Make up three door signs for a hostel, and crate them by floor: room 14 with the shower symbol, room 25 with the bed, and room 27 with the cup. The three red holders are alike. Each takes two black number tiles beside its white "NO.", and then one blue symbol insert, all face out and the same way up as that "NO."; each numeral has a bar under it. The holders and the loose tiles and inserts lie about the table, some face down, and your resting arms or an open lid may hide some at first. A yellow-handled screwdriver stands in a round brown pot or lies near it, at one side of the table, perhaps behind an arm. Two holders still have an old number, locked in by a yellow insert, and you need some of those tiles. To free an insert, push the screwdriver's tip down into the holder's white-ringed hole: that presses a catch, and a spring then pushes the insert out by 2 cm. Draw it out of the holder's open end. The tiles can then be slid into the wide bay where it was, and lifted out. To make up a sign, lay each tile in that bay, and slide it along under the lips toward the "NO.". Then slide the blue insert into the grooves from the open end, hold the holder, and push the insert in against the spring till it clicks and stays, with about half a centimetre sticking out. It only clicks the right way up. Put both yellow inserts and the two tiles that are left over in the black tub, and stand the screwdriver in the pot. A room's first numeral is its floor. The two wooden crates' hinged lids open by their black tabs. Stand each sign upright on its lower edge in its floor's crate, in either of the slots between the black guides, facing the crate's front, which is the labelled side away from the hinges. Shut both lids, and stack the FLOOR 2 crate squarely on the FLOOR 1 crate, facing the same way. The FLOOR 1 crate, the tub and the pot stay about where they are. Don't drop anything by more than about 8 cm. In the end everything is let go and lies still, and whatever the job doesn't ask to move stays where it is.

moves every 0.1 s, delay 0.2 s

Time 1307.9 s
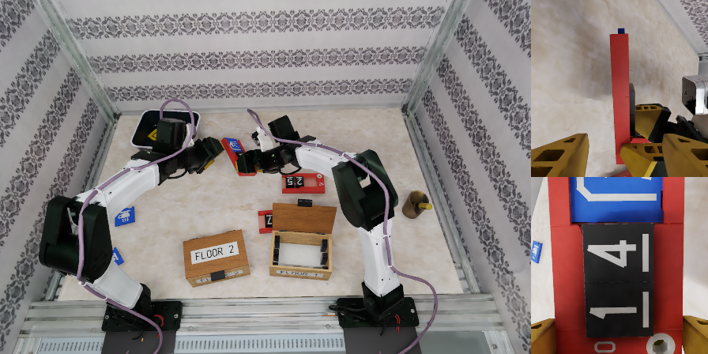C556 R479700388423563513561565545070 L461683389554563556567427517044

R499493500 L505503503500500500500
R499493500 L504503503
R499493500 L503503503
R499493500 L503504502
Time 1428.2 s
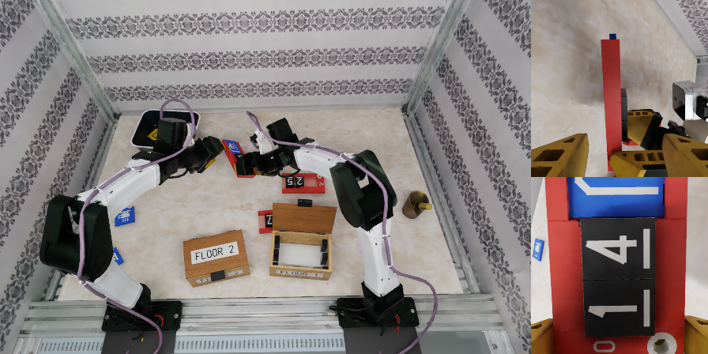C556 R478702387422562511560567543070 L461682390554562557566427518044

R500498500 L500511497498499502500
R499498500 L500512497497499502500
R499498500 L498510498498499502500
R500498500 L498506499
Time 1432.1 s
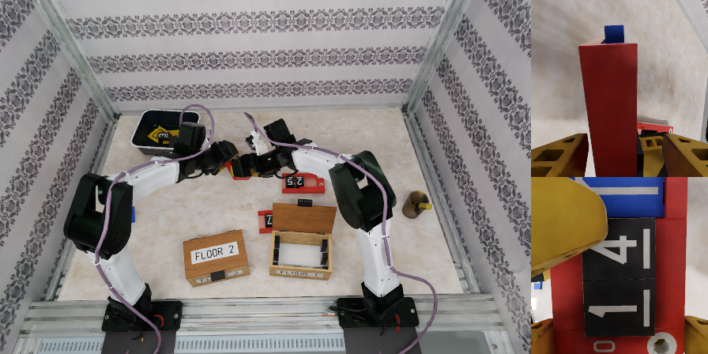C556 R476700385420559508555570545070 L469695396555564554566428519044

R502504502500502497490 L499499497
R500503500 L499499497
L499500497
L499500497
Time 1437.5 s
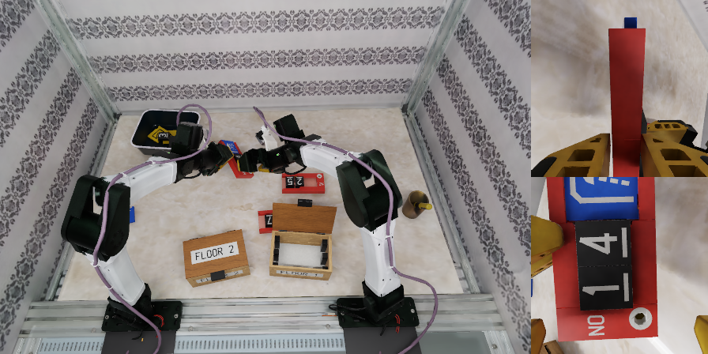C556 R484697388422562512560568543090 L468694395554565554566428521016

R516491488496500498500
R514493490497500498500
R509495491
R503496491
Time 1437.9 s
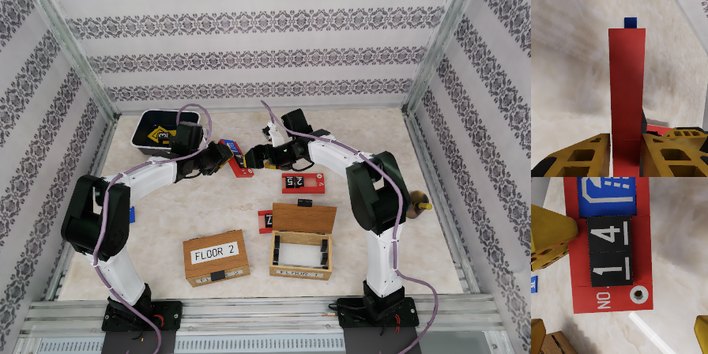C556 R487694387423562512561568542090 L468694395554564554566428520016

R498496491
R496498491
R495499492
R495499492
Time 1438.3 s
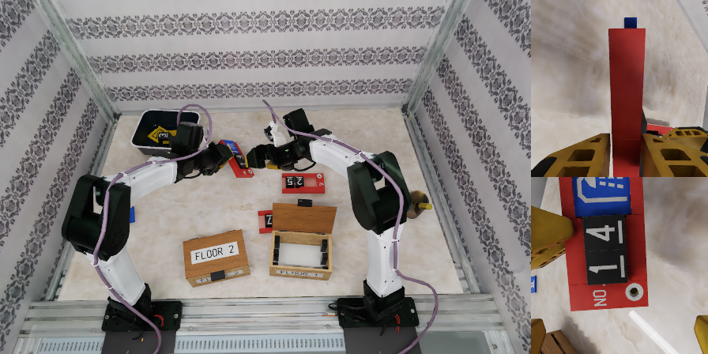C556 R488695387423563511561568541090 L468694395554565554566428520016

R495499493
R497499494
R498499495
R499499495
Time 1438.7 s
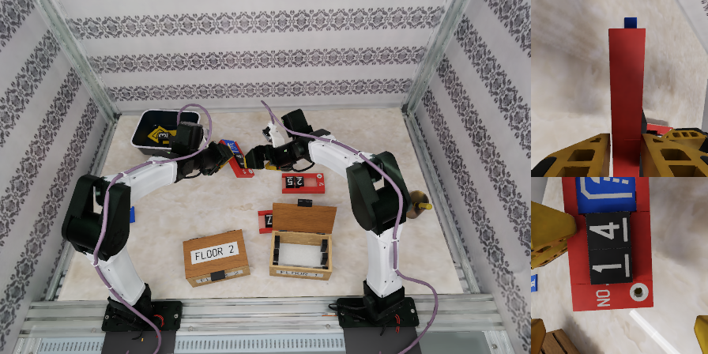C556 R487695386423563511561568541090 L468694395554564554566428520016

R499499495
R499499496
R500499496
R502499498
R503500498
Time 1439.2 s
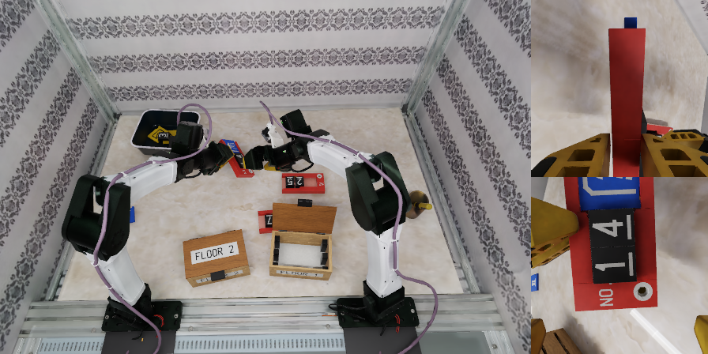C556 R487695386423563510561568541090 L468694395554564554566428520016

R502499499
R502500500
hold
hold
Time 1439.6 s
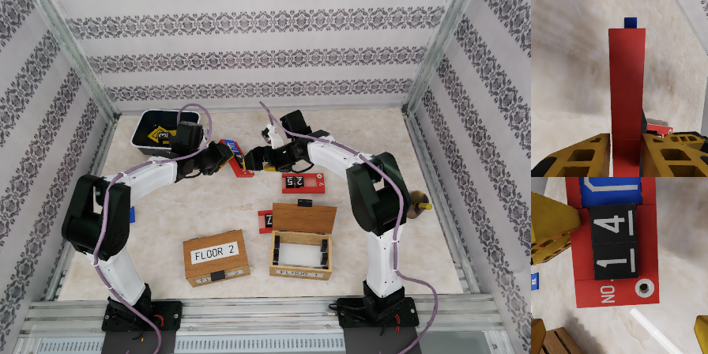C556 R487694385423563510561568541090 L468694395554564554566428520016

hold
R493503503502499501500
R486505507503499502500
R481509507503498502500
R480513507502498502500
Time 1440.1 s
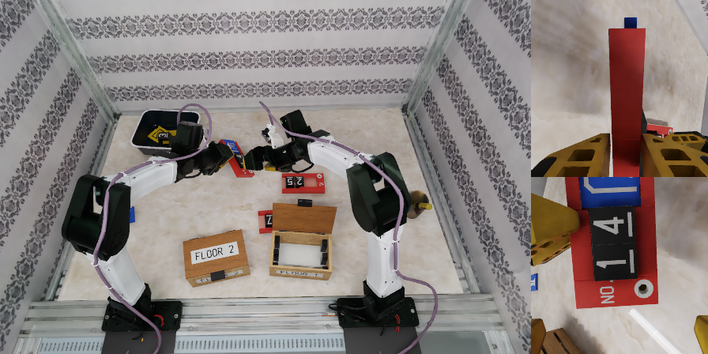C556 R486694385423563511561567542090 L468694396554564554566428520016

R482518508
R484522509
R488522509
R489520509
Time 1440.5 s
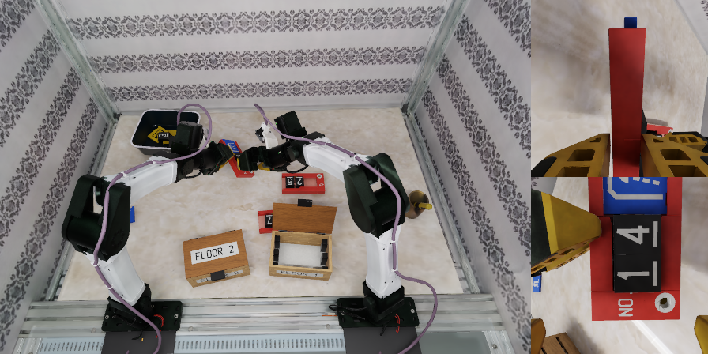C556 R482694385421561511559567545090 L468694396554564554566428520016

R489518508
R488520508499499500500
R487522507
R489521507
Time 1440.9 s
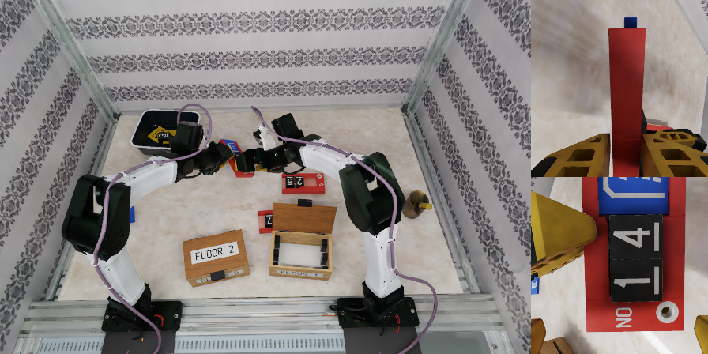C556 R480696385421561511559567545090 L468694396554564554566428520016

R491517508
R492512509
R493512509
R493512509
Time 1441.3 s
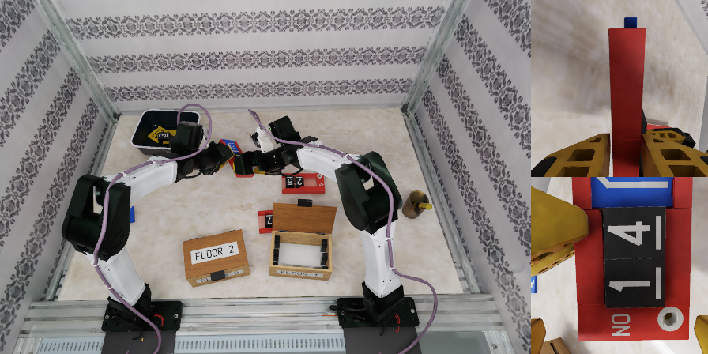C556 R479698385422561510558568545090 L468694396554564554566428520016

R493512509
R495512506
R497509503
R499503501
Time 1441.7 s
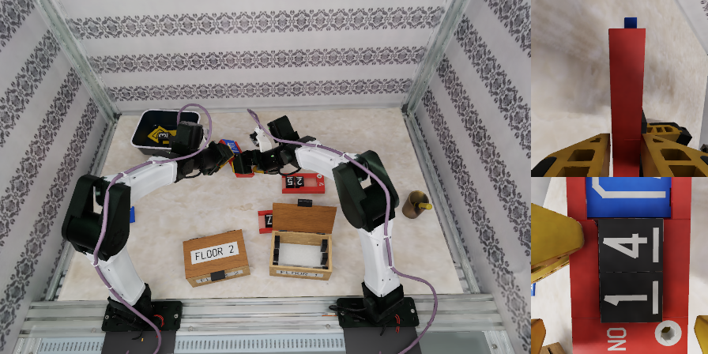C556 R477700387421561510558568545090 L468694396554564554566428520016

hold
R499498501
hold
hold
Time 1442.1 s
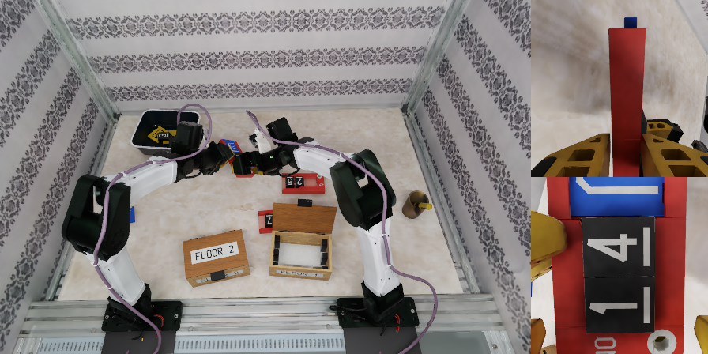C556 R477701387422561510558568545090 L468694396554564554566428520016

hold
hold
R501501500499500499469
R501501500499500499469
R501501499499500499484
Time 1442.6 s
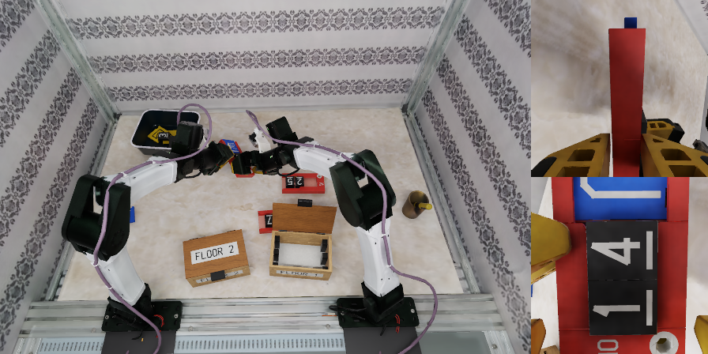C556 R477701387421561510558568545083 L468694396554564554566428520016

R500500498499499500490
R500500498499499500490
R500500498499499500490
R500500498
R500500498
R500500498 L500501499499500501522
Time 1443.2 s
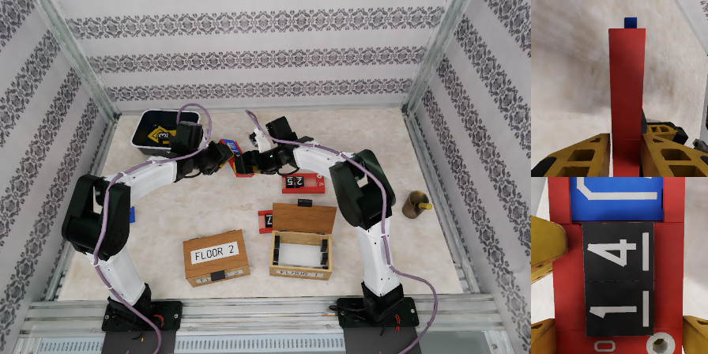C556 R477701388422561511559567545070 L468694396554564554566427520016

R500500498 L500501499500500501522
L499501499499500501515
R499496500 L498504498
R498494501502500502490 L498504498
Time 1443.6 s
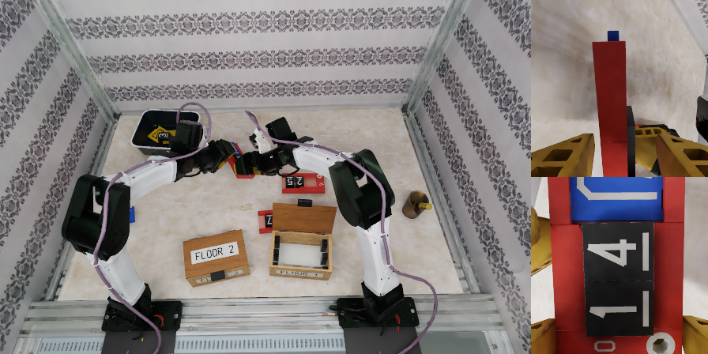C556 R478702387423563509560567543070 L468693396555564555565427520036

R498494501503500502490 L499504497
R498494501502500502490 L494502490497500501500
R498494502502500502490 L489498483496501502500
R498494501 L482489478497501502500
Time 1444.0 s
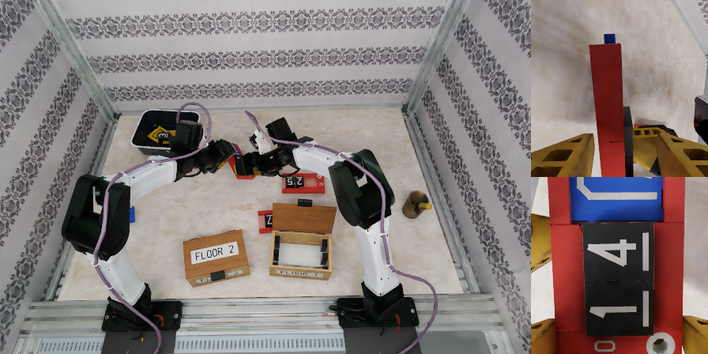C556 R478703386423563509560568543070 L468693396554564554566427520036

R498494501 L478480475499500501500
R499495501 L477477475
R500496500 L482485478
R500497499 L486493482499499501508
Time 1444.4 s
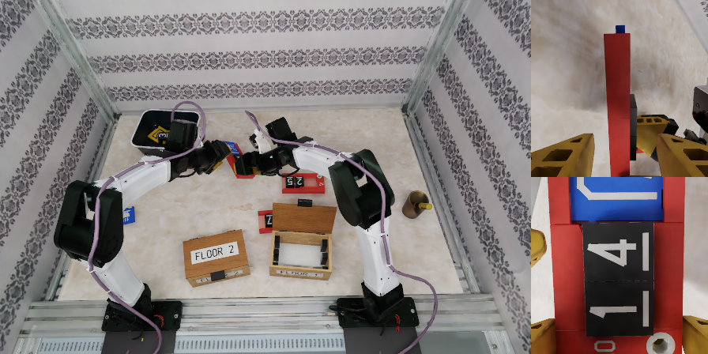C556 R477702387422562509560567544070 L464689393553565554566428521036

R500497498 L487498484500498501508
R501498498 L488498486
R501498498 L491500491
R501498498 L495503495
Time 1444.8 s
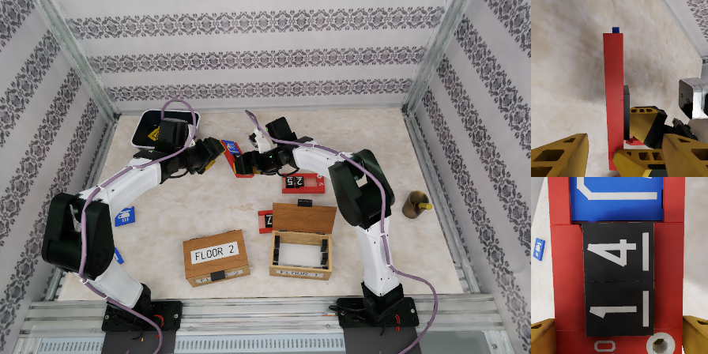C556 R477702387422562510559568544070 L461684390553564556566428521044

R501497499 L499508496
R500497500 L501509497
R500496500 L502511498
R500496500 L501512500
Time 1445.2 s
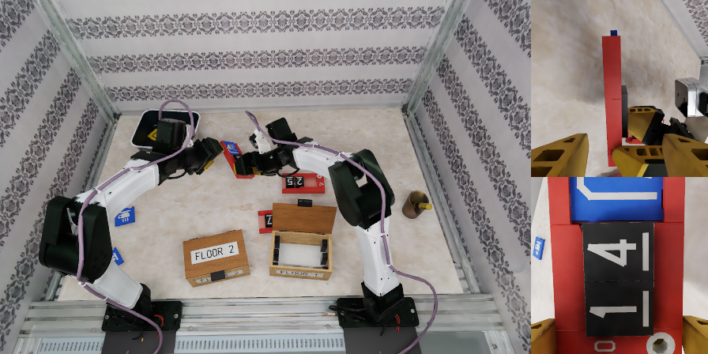C556 R477702387422562509559568544070 L460683389553564556566427520044

R500496500 L501511499
R500497500 L501512499
R500497500 L501512498
R500498500 L501512498
L501512498
L500512498
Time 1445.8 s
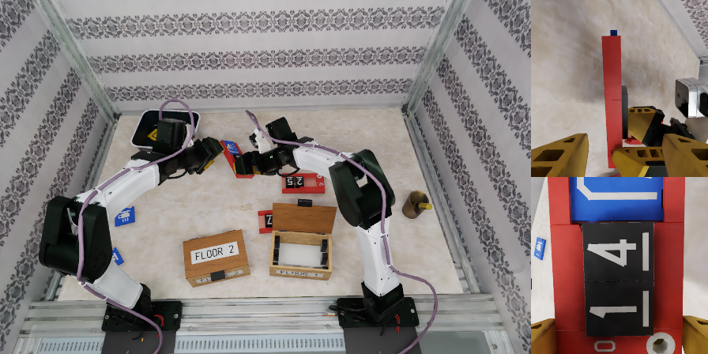C556 R477701387422562510559568544070 L460683389553563557566427520044

L500511499
L499507500
L499502501
hold
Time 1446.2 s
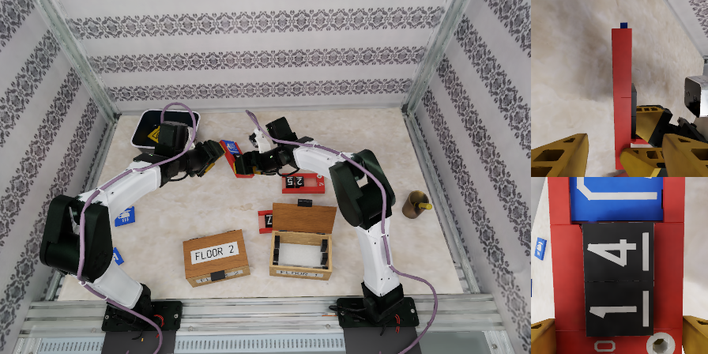C556 R477701387422562510559568544070 L461686389552564556566428521044

hold
hold
hold
L505503504500501499500
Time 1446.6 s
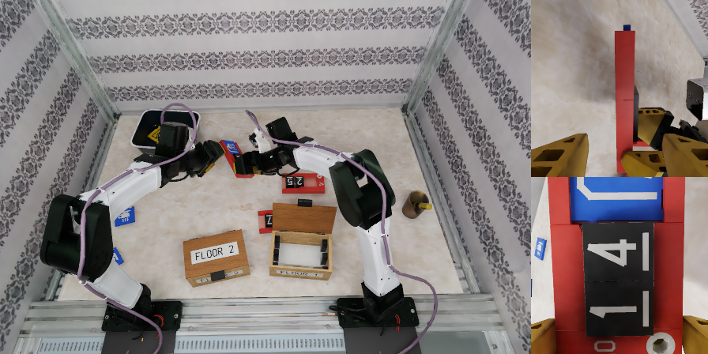C556 R477701387422562510559568544070 L461686389552564557566428521044

L510507509
L513512512499502499500
L513510512
L512503513
L511494515503501498500
L509489514504500498500
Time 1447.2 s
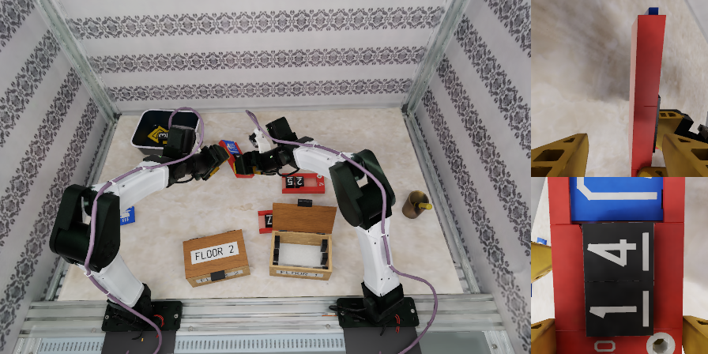C556 R477701387422562510559568544070 L463694390552567553567430524044

L508489514503500498500
L507490513503500498500
L508493513503501498500
L508494512503501499500
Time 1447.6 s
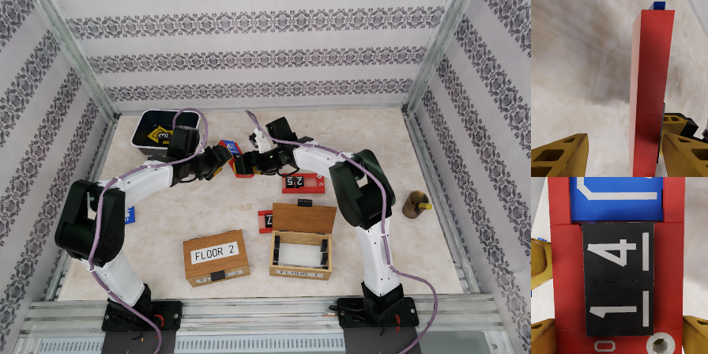C556 R477701387422562510559568544070 L465695392552567553566429524044

L508493511503501499500
L506491510
L505489510503500499500
L504488510503500499500
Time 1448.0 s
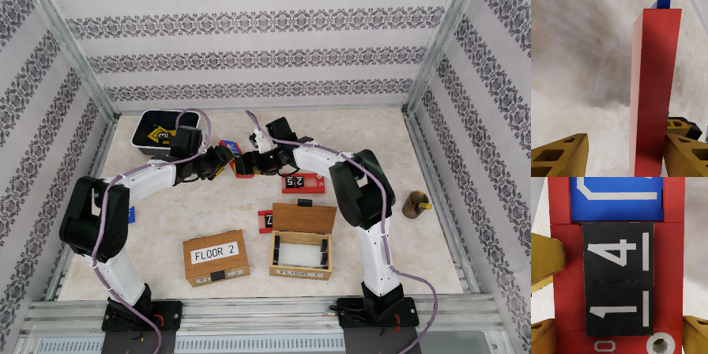C556 R477701387422562510559568544070 L467697393553567552567429524044

L503488509503500499500
L503488509503500499500
L503488508503500499500
L503490507
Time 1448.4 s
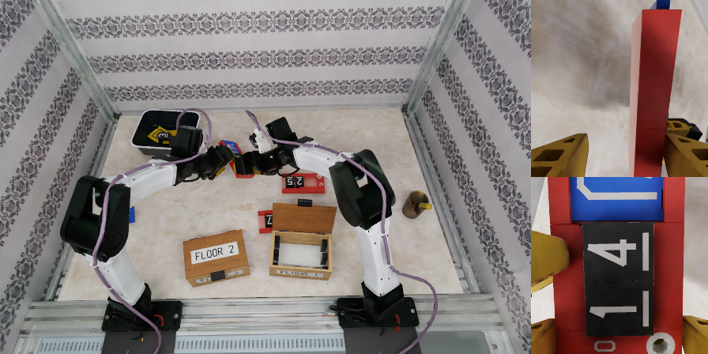C556 R477701387422562510559568544070 L467697393553567552566429523044

L501495504
hold
hold
hold
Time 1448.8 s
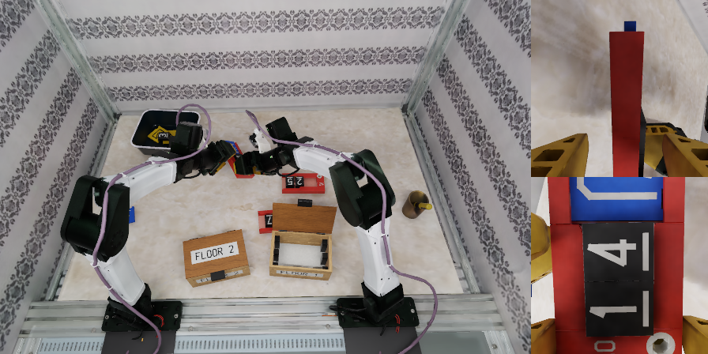C556 R477701387422562510559568544070 L467694395553565554566428522044

hold
hold
L500500499500500500464
L500500499500500500464
L500500499500500500481
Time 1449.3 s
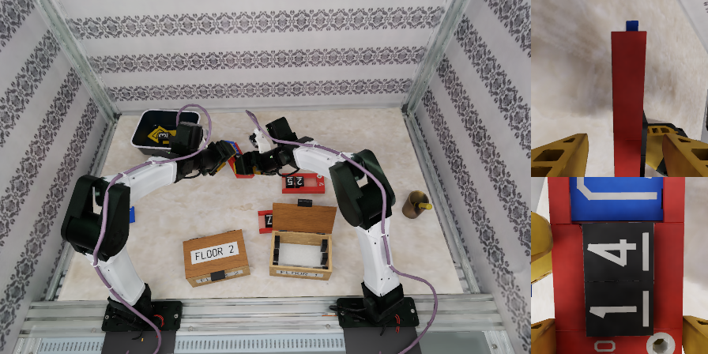C556 R477701387422562510559568544070 L467694395553565554566428522027

L500500499500500500493
L500501499500500500493
L500500500500500500493
L500501499
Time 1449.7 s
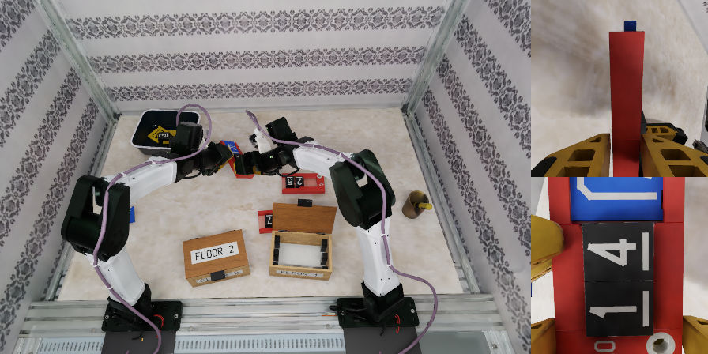C556 R477701387422562510559568544070 L467694395554565554566428522016

hold
R500500500501500500522 L500500499
R500500500501500500522
R500500500501500500515 L500500499
hold
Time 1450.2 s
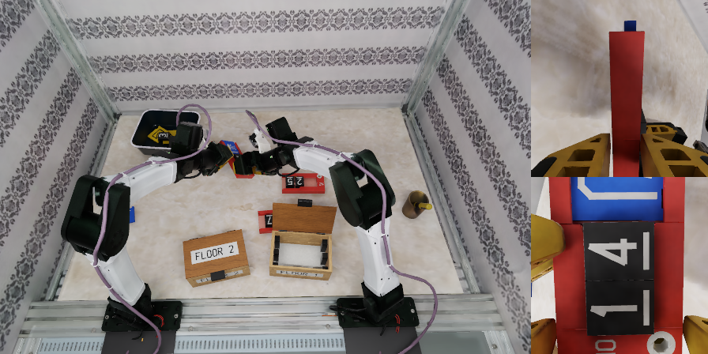C556 R477701387422562510559568544083 L467694395553565554566428522016

R501502500
R501503500
R509500497499499498500
R518497494497499498500
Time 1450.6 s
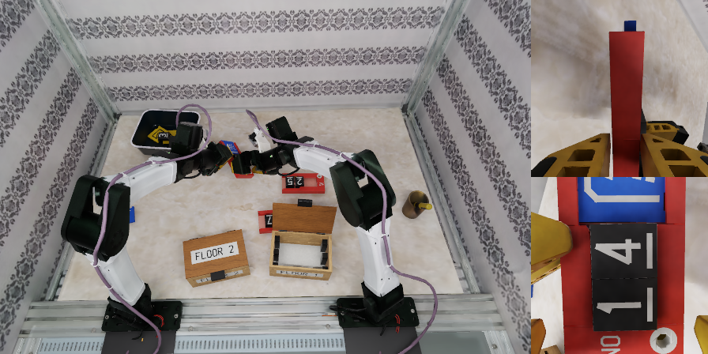C556 R477701387421561510558568544091 L467694395552565555566428522016

R528491492496499498500
R533488490495500497500
R536492490494501496500
R530502488492500496500
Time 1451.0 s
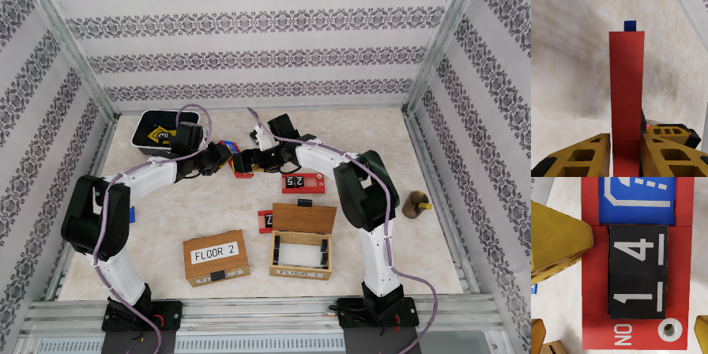C556 R479696387421560510557567547091 L467694395552565555566428522016

R525511488491501495500
R522516490490502495500
R520516492490502495500
R515517492491502496500
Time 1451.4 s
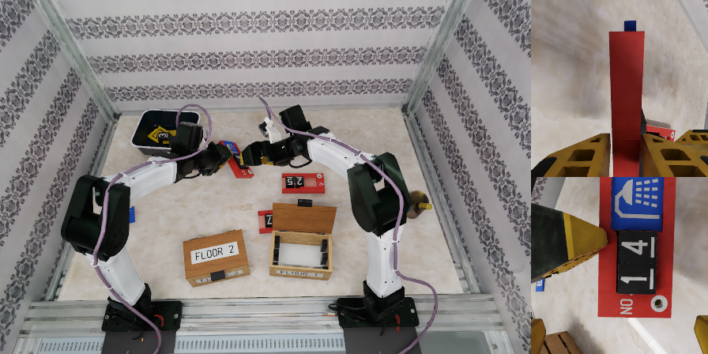C556 R485690387421560512557567547091 L467695395552566554566429522016

R509517492492501497500
R504518491493500497500
R502519492493500497500
R501520493494501497500
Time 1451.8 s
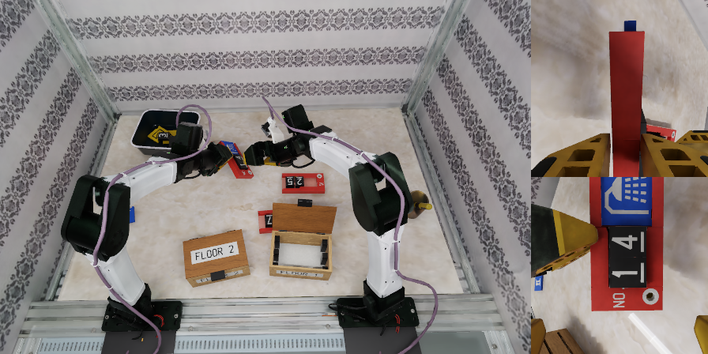C556 R487690387421561511558567545091 L467695395553566554566428522016

R500521493493501497500
R500521493494501497500
R502521494494501497500
R503521495494501497500
R504521496494501497500
R504521496494501497500
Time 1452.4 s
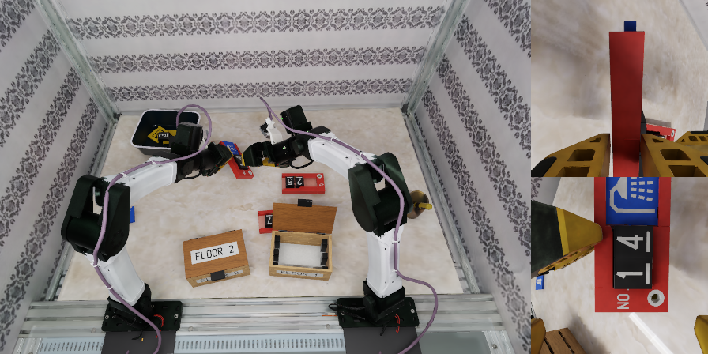C556 R486690386421561511558567546091 L467695395553566554566428522016

R504521496494501497500
R504519497494501497500
R503516498495501498500
R503513499496501498500
R502511499497501498500
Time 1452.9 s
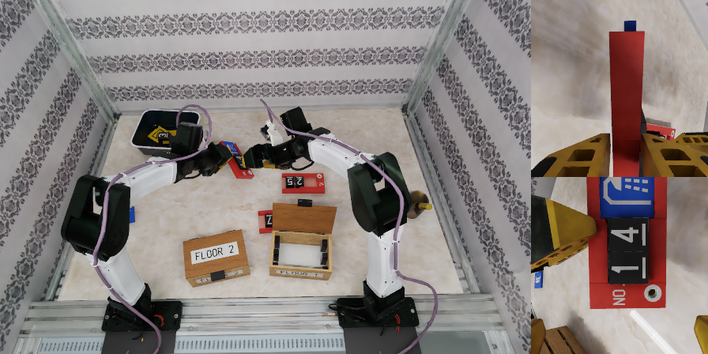C556 R486692386422562509559568544091 L467695395553566554566428522016

R502506500
R502503500
R502501500
R502501500
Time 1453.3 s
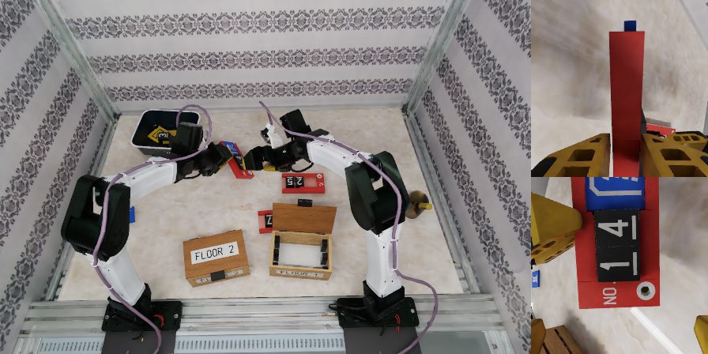C556 R486695385422562508559568542091 L467695395553566554566428522016

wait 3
R494504503501500500500
R487506506502500502500
R482510507502500502500
R478509506504499503500
R478504506505499503500
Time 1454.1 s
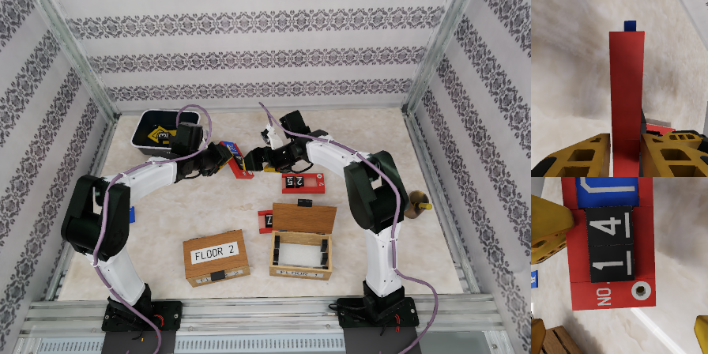C556 R486698385423564507561569540091 L467695395553566554566428522016

R480499507506499503500
R485496507506499503500
R486496507505499503500
R486496507505499503500
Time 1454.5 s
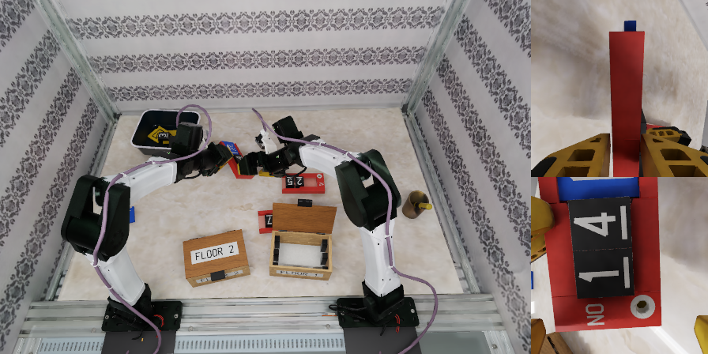C556 R482702385423564506560569540091 L467695395553566554566428522016

R485497507505499503500
R484497506505499503500
R485495507505499503500
R487492508506499503500
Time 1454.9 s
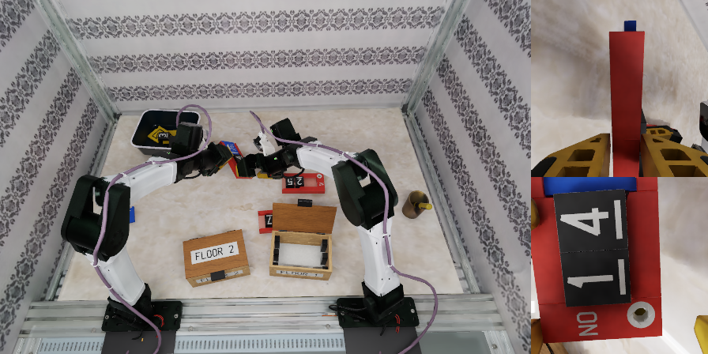C556 R481704384423564505560569539091 L467695395553565554566428522016

R489490508506499503500
R490489509506499503500
R490489509506499503500
R490489509506499503500
